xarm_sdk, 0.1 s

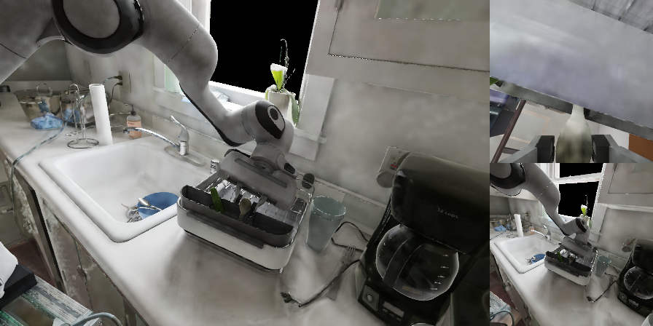R 330 -453 179, -91 -1 -41, 14 -95 -29, 28. Camera -109 -597 496, 85 31 -43, 39 -91 12
arm.set_servo_cartesian([329.7, -452.8, 178.7, -145.2, 59.7, 39.6])
arm.set_gripper_position(309)

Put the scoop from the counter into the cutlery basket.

arm.set_servo_cartesian([330.0, -451.5, 179.3, -145.1, 59.7, 39.5])
arm.set_gripper_position(280)
